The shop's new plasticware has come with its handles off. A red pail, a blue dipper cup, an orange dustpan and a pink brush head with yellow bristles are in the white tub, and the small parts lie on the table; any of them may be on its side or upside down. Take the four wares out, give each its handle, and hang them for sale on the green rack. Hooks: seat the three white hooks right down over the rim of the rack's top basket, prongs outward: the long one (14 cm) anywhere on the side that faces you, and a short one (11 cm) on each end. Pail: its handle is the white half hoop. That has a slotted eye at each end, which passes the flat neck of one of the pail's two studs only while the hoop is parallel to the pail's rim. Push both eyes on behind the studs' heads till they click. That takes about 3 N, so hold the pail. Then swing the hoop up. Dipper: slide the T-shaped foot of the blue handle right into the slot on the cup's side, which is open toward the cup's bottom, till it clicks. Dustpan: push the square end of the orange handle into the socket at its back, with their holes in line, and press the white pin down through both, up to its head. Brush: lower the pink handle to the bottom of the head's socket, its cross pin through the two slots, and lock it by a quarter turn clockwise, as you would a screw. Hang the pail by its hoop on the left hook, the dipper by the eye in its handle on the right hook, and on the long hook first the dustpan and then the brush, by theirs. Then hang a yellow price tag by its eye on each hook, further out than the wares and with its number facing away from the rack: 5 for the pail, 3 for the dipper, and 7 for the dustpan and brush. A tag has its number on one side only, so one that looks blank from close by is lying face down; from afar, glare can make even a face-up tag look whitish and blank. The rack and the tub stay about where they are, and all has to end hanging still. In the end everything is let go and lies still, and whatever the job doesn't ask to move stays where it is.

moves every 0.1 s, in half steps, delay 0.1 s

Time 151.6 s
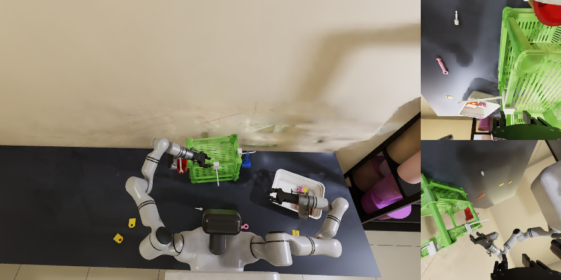C557 R566765345402502521480462410034e617760285 L496778393571570506492500600039e419737342

R529332553525512539500e497500534
R545286539531510551500e495498542
R564254507535504561500e491498546
R587244462542496569500e489498550
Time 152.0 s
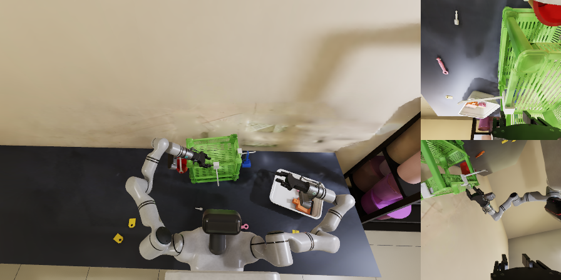C557 R574728353409468525483472405034e616760292 L496778393571570506492500600039e419737342

R610256413548486573500e487496552
R633290369550474571500e485492554
R648338341551464565500e485490554
R650394331551460557500e483488548
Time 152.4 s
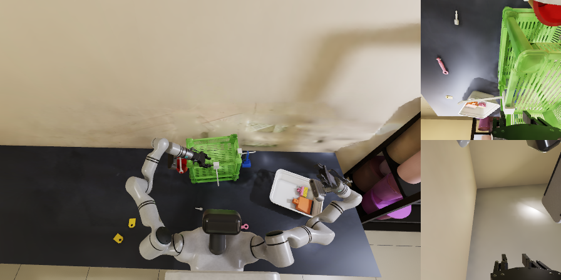C557 R598681332435424496504501400034e614759302 L496778393571570506492500600039e419737342

R642444337549460549500e485492540
R625484361545464539500e485494534
R598508398535472527500e489492526
R559512443520484516500e492494516
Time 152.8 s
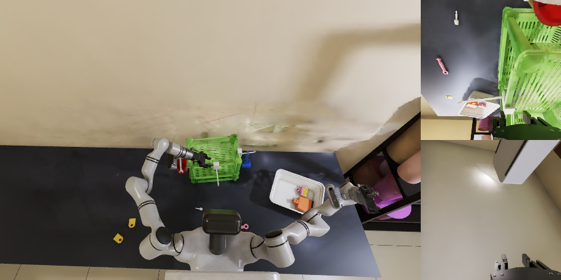C557 R625670301467416456524537411034e611757310 L496778393571570506492500600039e419737342

R526508479508494506500e496498508
R508502498
hold
hold
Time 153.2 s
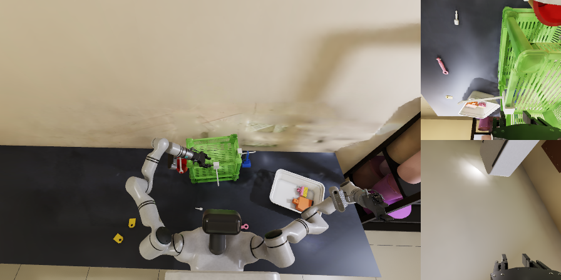C557 R631671296474418450527544414034e610756312 L496778393571570506492500600039e419737342

hold
R512504486504496504500e498502502
R545518453518486510500e494500510
R590550412534472519500e489496522
R623590383553460525500e483492530
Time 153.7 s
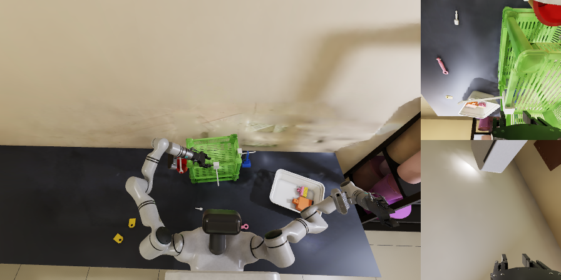C557 R635673292478420444529549418034e610755313 L496778393571570506492500600039e419737342

R645648381569452528500e477490537
R652708401583450526500e475484541
R641760439593452524500e473480543
R614792491598456520500e469480543
